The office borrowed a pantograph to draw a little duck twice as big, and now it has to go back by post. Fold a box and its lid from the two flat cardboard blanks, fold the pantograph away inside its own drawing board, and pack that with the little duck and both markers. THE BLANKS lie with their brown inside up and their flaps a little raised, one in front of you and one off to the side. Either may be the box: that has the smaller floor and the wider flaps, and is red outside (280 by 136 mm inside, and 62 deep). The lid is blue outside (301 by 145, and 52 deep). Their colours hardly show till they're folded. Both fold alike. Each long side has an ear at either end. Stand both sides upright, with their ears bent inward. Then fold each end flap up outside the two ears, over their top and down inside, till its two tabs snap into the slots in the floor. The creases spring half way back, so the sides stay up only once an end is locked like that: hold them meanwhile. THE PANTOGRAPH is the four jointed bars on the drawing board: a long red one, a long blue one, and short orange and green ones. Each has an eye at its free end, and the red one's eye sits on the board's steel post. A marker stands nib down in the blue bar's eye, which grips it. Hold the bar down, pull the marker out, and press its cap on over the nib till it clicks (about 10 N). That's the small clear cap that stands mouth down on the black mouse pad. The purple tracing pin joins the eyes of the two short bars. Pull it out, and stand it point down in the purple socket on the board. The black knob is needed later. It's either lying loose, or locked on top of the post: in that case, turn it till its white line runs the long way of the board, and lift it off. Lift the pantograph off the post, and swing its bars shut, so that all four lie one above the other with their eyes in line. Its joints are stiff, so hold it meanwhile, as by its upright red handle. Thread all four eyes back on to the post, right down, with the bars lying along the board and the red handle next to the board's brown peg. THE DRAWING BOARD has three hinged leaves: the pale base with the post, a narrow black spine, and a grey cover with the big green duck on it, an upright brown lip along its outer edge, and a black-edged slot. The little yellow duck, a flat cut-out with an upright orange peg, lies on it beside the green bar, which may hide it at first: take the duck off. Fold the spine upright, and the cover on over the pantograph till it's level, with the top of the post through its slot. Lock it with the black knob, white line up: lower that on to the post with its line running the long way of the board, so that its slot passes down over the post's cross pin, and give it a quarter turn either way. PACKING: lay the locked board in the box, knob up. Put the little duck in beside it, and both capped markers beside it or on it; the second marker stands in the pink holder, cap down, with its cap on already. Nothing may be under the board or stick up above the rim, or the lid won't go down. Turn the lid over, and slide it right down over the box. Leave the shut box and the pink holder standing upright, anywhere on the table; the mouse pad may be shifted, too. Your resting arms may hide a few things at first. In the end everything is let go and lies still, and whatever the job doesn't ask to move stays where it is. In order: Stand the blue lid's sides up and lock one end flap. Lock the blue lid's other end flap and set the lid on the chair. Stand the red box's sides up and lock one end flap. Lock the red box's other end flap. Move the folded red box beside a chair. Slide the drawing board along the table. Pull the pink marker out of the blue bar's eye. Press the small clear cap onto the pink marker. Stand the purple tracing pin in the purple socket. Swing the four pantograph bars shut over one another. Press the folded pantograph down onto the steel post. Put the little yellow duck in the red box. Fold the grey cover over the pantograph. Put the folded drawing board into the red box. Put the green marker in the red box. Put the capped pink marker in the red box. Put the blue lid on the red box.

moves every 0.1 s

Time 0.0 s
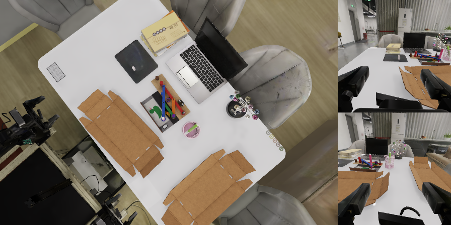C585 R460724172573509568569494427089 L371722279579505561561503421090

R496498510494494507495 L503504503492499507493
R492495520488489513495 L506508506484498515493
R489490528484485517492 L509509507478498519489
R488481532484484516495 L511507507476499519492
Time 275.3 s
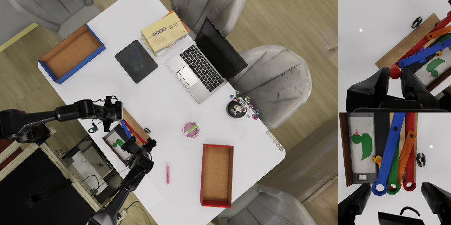C585 R470746230483597519574500567086 L442738268527596496496497400017

R505502504498500501488
R506498506499499501488
R506495506499499500488
R507495506500500500488
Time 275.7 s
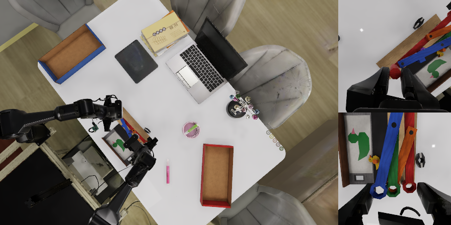C585 R472748231482597516574502568069 L442738269528596497498497400017

R506495505501500500488 L499500497
R506494506501501500488 L499500496
R507493507502501500488 L500500496
R505492506502500500488 L500499496
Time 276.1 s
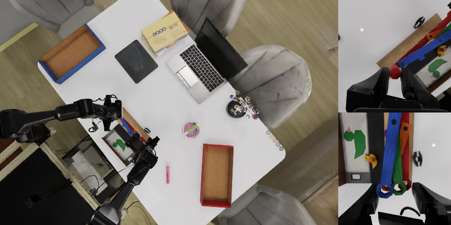C585 R474748232483597516574502568051 L442738269527596497498498400017

R503492505502500500488 L500499496
R501492504502500500488 L500499496
R500492504502500501488 L500499496
R499491504502500501488 L501499496
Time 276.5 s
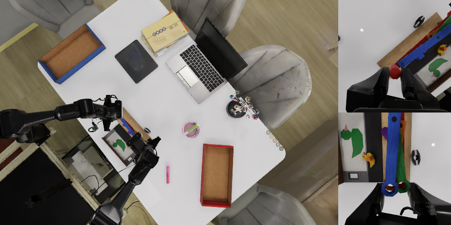C585 R475748232483597516574502567034 L442738269527596497496498400017

R498491504502500501488 L501499496
R498491503502500501488 L501499496
R497491503502500501488 L501499496
R497491503502500501488 L502499496
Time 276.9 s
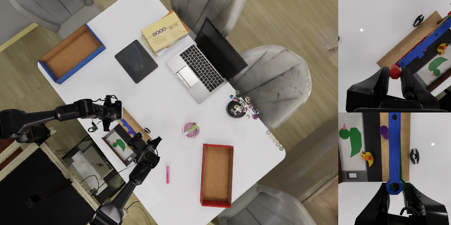C585 R476748232483597516574502567020 L441738269527596497495498400017

R496491503502500501489 L502499497
R496491503502500501494 L502499497
R496491503502500501494 L502498497
R496491503502500501494 L502499497
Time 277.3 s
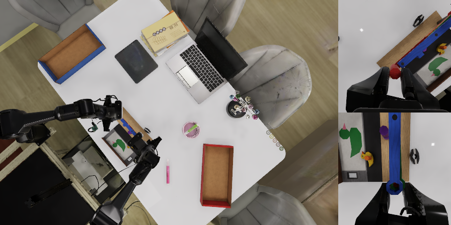C585 R476748232483597516574502567020 L441738269527596497495498400017

R496491503502500501504 L502499497
R496491503 L502499497
R496492503 L502499497
R497492503 L502499497
R497492503 L502499497
R497492503 L502499497
R497493503 L502499497
R496493503 L501499498
R497493503 L501499498
R496494503 L501499498
R496494503 L501499498
R496494503 L501499498
R496494503 L501500498
R496494503 L501499498
R496494503 L501499498
R496494503 L501500499
R497495503 L501500498
R497495502 L501500498
R497496502 L501500498
R496496502
R496496502
R497496502
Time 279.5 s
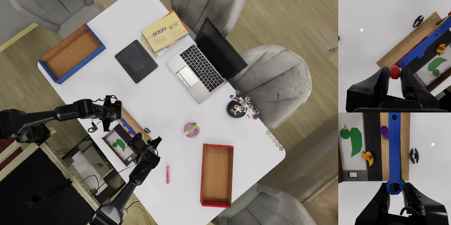C585 R476748232483597516574502567020 L441738269527596497496498400017

R497496502
R496496502
R496496503
R496497503
R496496503501499500531
R496496503501499500531
R497498502500499500520
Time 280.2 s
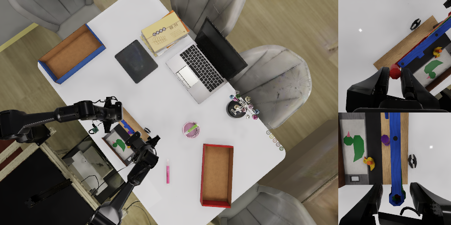C585 R473745235482596519574500567048 L443738267529596496498496400017

R503504496 L497501506502502502490
R506507492497501500500 L496501508502502502490
R507507492497501499500 L496501507502502502490
R507508491497501499500 L496500507502502502490
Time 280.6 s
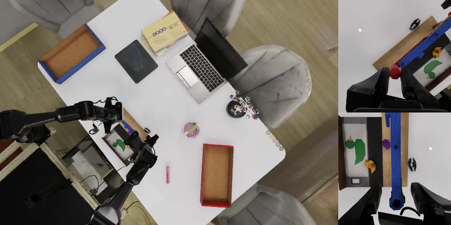C585 R473744236482596520574500568049 L443738266529596495498496400017

R507508491497500499500 L496500507502502502490
R507508491497500499500 L496499507502502501490
R508509491496500499500 L496499507502502501490
R508509491496500499500 L496499507502502501490
R507509491496500499500 L496499507
R507509491496500499500 L496499507
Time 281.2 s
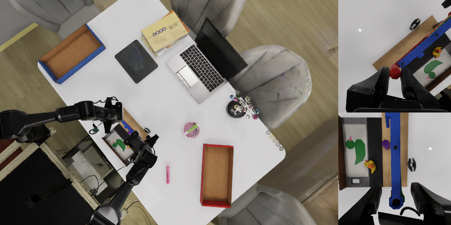C585 R473744236482596520574500568049 L443738267528596495498496400017

R507509491496500499500 L497499506
R507509491496500499500 L497499505
R508509491496500499500 L497499503
R507508491496500499500 L498499502
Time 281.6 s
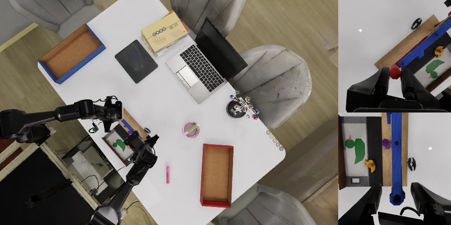C585 R473744235482596520574499568049 L443738268528596496497496400017

R506508492497500500500 L498499502
R504507493 L498499502
R504507494 L498499501
R503507494 L498499501
R503507494 L498499501
R503507494 L498499502
R503507494 L498499502
R503508494 L498499501
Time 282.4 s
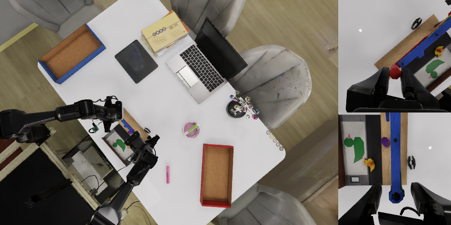C585 R474744235483596520574499567049 L443738268528596496497496400017

R502507494 L498499501
R501506495 L498499501
R501506496 L498499502
R501505496 L498499502
R501505496 L498499501
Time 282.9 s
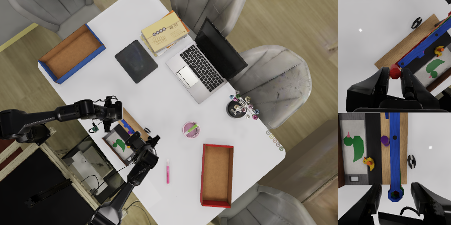C585 R474745235483597519574500567049 L442738268528596496497497400017

R500505496
R500505496
R500505496
R500505496
R500505496
R500504497
R500503498
R500502498
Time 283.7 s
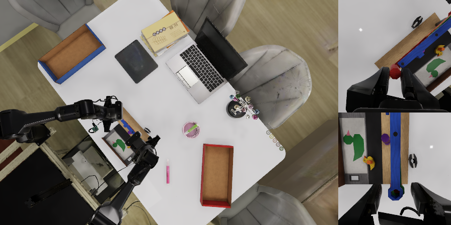C585 R474746234483597518574501568049 L442738268527596496497497400017

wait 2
R501497500500500499500
R501493501501499498500
R501494501
R500494502
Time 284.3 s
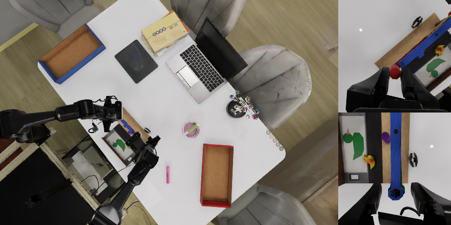C585 R475746234483597518573501568049 L442738268527596496497497400017

R500494502
R500494502
R500494502
R500494502
R500494502
R500494502
R499495501
R499496501
R499496501
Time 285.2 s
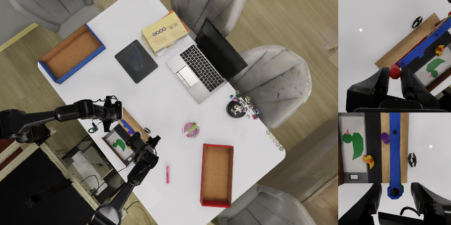C585 R475745234484597518573500568049 L442738268527596496497497400017

R499497500
R499497500
R499497500
R499497500
R498497500
R499498500
R499499500
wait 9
R498500501500501501494
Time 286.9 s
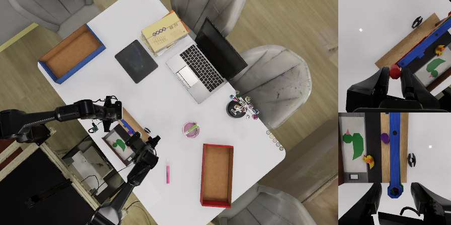C585 R475745234484597519573499568048 L442738268527596496497497400017

R498500501500501501494
R498500501500501501488
R498500501500501501488
R499500501500501501488
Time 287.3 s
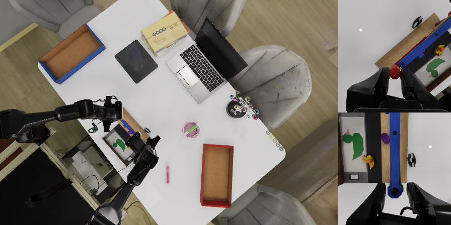C585 R475745234484597519573499568033 L442738268527596496497497400017

R499500501500501501488
R499500501500501501488
R499500501500501501488
R499500501500501501488
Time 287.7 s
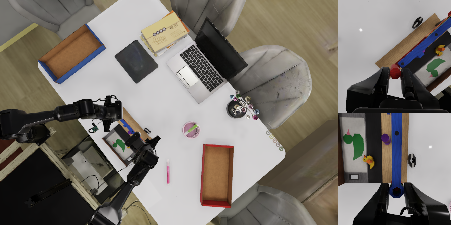C585 R475745234484597519573499568023 L442738268527596496497497400017

R499500501500501501494
R499501501500501501494
R499501500500501501494
R499500500500500501504
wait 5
R499500501501501497500 L501504498500501498490
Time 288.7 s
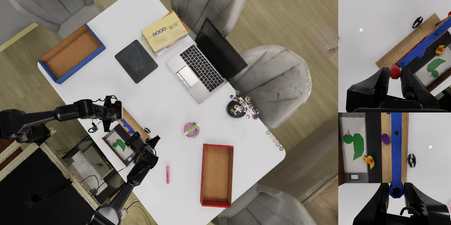C585 R475745234484597519573499568023 L442738268528596496497497400017

R500499501502502494500 L503508497500501495490
R501502501503502494500 L503511498500501495490
R504505503503502494500 L504511500500501496490
R507505504504502495500 L506511500
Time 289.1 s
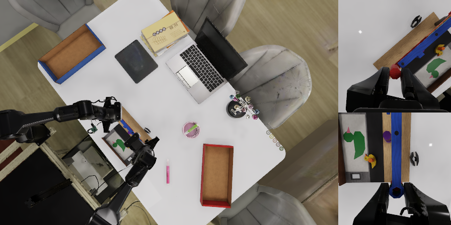C585 R474746233486597517574499567023 L441740267530595495496496400017

R508505504504501496500 L507511499
R506505505504501496500 L505509500
R503504506504501496500 L502508501
R502505509504501496500 L501508504
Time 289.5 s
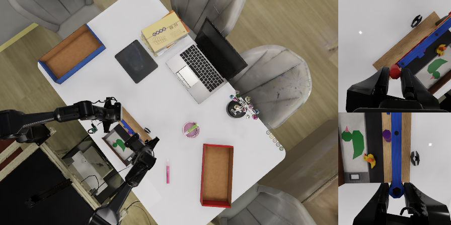C585 R474747232486597518574498567023 L441742267531595496496497400017

R502507511503501496500 L500509507
R504507511503501497500 L502510506
R507508510503500497500 L504511506
R509508506503500497500 L506511502
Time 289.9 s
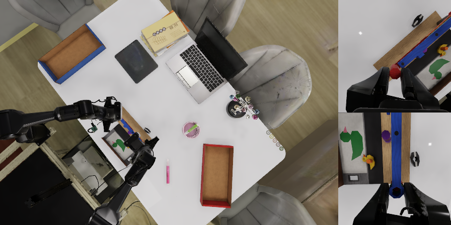C585 R474747233487598518575498567023 L441743268531595495495497400017

R511509504503501497500 L508511499
R510508503503501497500 L508510499
R507508503504500497500 L505510498
R505507503504500497500 L502510497
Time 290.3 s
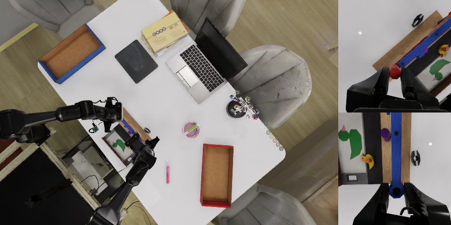C585 R474749232486597517575499566023 L442744267531595495495497400017

R504508506504500497500 L502511500
R505508509504500496500 L502511503
R504506509503500496500 L502509503
R505505508503500497500 L502508503
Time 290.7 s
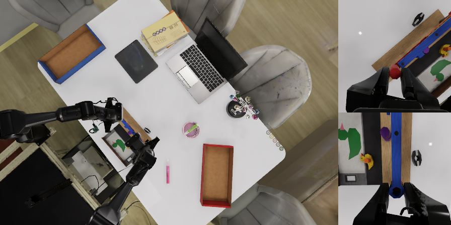C585 R474750232486597518575498566023 L442745267531595495495497400017

R505505508503500497500 L502507503
R505504508503500497500 L502507502
R505504508503500497500 L502507502
R505504508503500497500 L502507502
R505504508503500497500 L502507502
R505504507503500497500 L502506502
R505503507503500497500 L502505502
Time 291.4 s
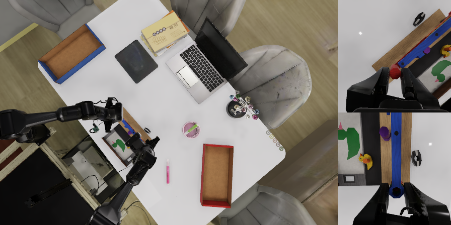C585 R474751233486597518575498567023 L442746268532595496495497400017

R504502506503500497500 L501504502
R503501505503500497500 L501503501
R503501505503500497500 L501503501
R503501504502500498500 L501503501
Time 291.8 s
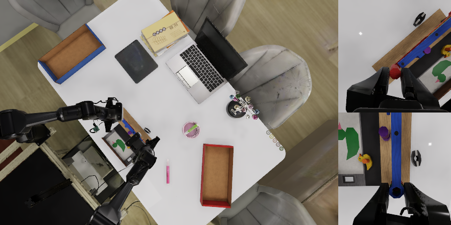C585 R474751233487597518575498566023 L442746268532595496495497400017

R503501504502500498500 L501503501
R503501504502500498500 L500503501
R503501505503500497500 L501502501
R503500505503500497500 L500502500
R503500504502500498500
R503500504502500498500
R503500504502500498500
R503500505503500497500
R505499507504500495500 L501501502
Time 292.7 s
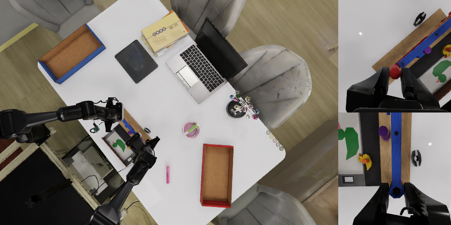C585 R474751233487597518575498566023 L442747268532595496495497400017

R506498509505500494500 L501500503501499498490
R507501507504500494500 L502503501
R508503505504500495500 L502506498500500499490
R505503505503500496500 L500505498
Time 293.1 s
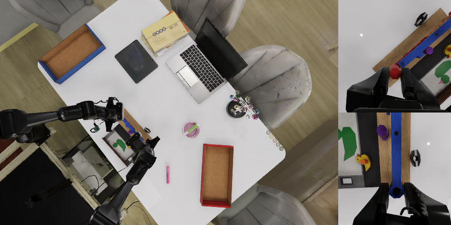C585 R475752233488597519575496566023 L443748269533594497495498400017

R502503505503500496500 L498504499
R502504507503500496500 L497505501
R502504509503500496500 L496505503
R504503509503500497500 L498505502
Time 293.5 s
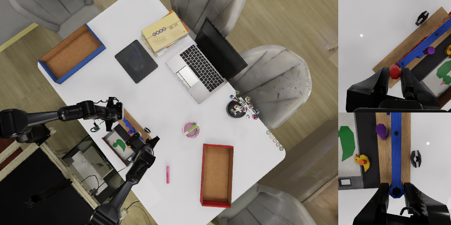C585 R474754234489598519575496566023 L442749269534594497494498400017

R506504508503499497500 L500505501
R508504505503500497500 L502505499
R509504503503500497500 L503504496
R509503503503500497500 L503503496
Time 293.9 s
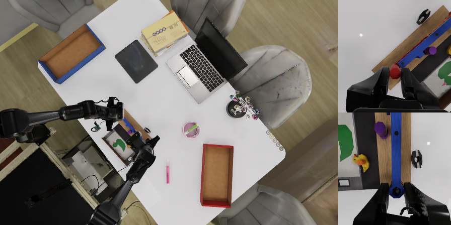C585 R474755234489598519575496566023 L442750269534594496494498400017

R506503504503499497500 L501503497
R503505505503499497500 L499504498
R503504505503499497500 L499504498
R504503504503499497500 L499504497
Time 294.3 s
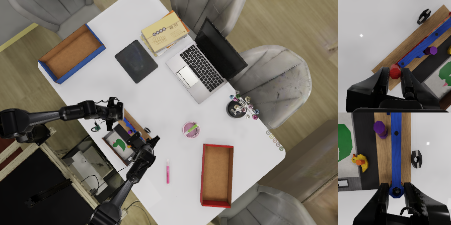C585 R475755234489598519575495566023 L443751269534594497494499400017

R505503503503500497500 L499503497
R504503503502500497500 L499502497
R504502503502500497500 L499502497
R504502503502500497500 L499502497
R504502503502500497500 L499502497
R504502503502500497500 L499502497
R504502503502500497500 L499502497
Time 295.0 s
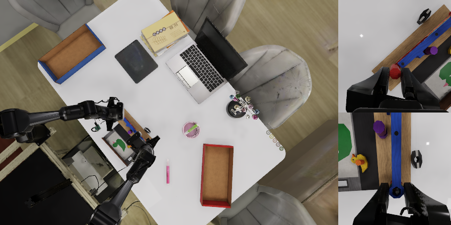C585 R475756234489598519575495566023 L443751269534594497494499400017

R504502503502500497500 L499502497
R504501503502500498500 L499501497
R504500504502500498500 L499500498
R504499503 L499499498
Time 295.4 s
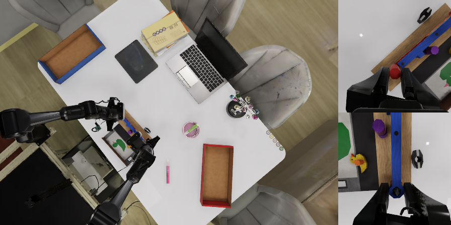C585 R475756234490598520575495566023 L443752269534594496494498400017

R504499503 L499498498
R504499504 L499498498
R504498504 L499498498
R504503504 L498506498
R504508504 L498513498
R502514499499499499500 L498511498
R501517494496499500500 L499507498
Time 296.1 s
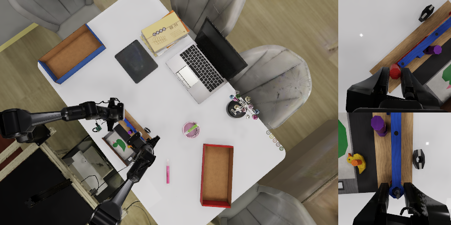C585 R475759234490598520575494566023 L442754269534594497495499400017

R500517491495499501500 L499503499
R498520489494499502500 L499503499
R499519489494499501500 L499503499
R499518490494499501500 L499503499
R500508497498500500500 L498504499
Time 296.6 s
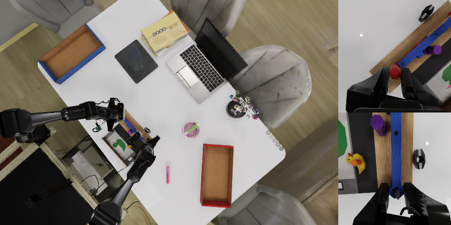C585 R475759234490598520575494566023 L442754269534594497494499400017

R502497504502500499500 L498503499
R503495505503501499500 L498503499
R504492507504501498500 L498503499
R504493507503501498530 L499503499499500501520
R504494506503501498530 L499503499499499501520
R503494505503501499519 L498503499499500501516
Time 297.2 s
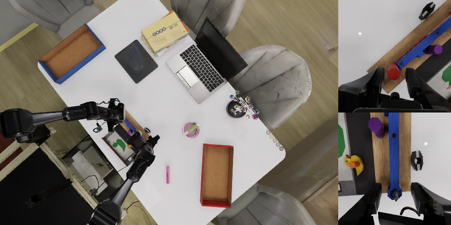C585 R475759235491597521575492566050 L442756268532594495496497400035

R503494503 L499498501
R503494502 L500495502
R503495501 L501495503
R503495501 L501495503
R502486499500500500500 L496481507502502498500
R501478498 L490466512503502496500
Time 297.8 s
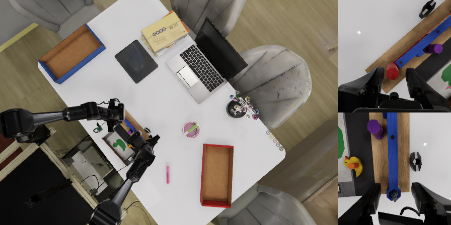C585 R475758236491597522575492566052 L441756268532595495496496400036

R501465497500502500500 L480469521504503494500
R499457496499505499500 L473476530505503492500
R500464496499505499500 L478487527505503493500
R498474495499511499500 L490490518504503494500
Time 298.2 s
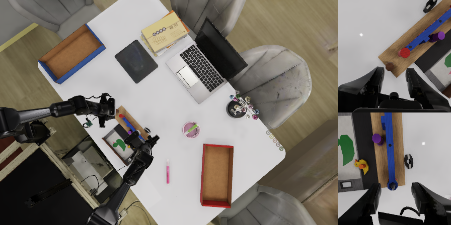C585 R474748236493597523578491562052 L433751274536593496495497400036

R497482494498515499500 L499490510504502495500
R495485494499520499496 L502489507503502496500
R494488493499522499500 L502490507503502496500
R491492492500523499494 L502490507503502497500
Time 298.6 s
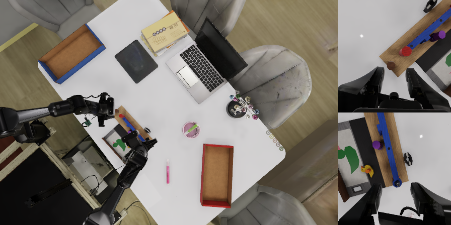C585 R471744235497597522589492546048 L433751274537593496495498400036

R491493493501523499500 L502490507503501497500
R490495494502522498494 L502490507503501497500
R491496495503522498495 L502490507503502497500
R491498495504522498494 L502490507503502497500
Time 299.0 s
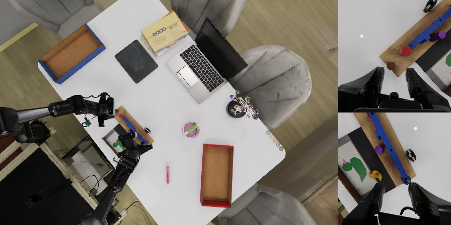C585 R466743233503597523597492522040 L433751274537593496495498400036

R490498495504522499500 L502490507503502497500
R490500495505522499494 L502490507503501497500
R491501496505522499495 L502490507503501497500
R492503497506521499500 L502490507503501497500
